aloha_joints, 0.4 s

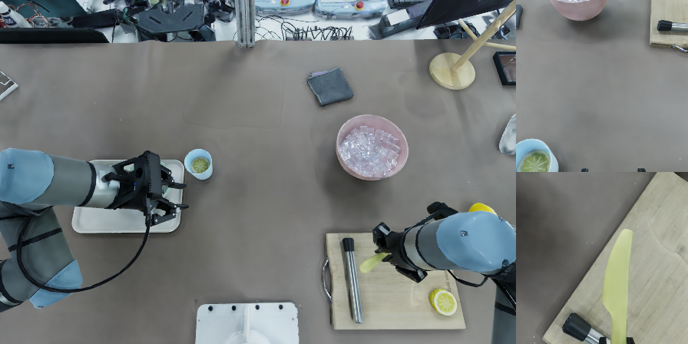R joints 19 -96 133 -85 102 133, 234 -325 140, 0 0 -100, -83 -56 0, 19. L joints -31 -104 -113 -130 -113 -359, 366 138 194, 11 -53 -84, -99 -16 -3, 45. Camera 198 -31 823, 34 -1 -94, -2 -100 0
[-0.548, -1.822, -1.970, -2.269, -1.978, -6.273, 0.52, 0.326, -1.671, 2.321, -1.476, 1.785, 2.323, 0.22]

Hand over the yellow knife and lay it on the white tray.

[-0.548, -1.822, -1.970, -2.269, -1.978, -6.273, 0.51, 0.389, -1.321, 2.347, -1.867, 1.829, 2.495, 0.00]
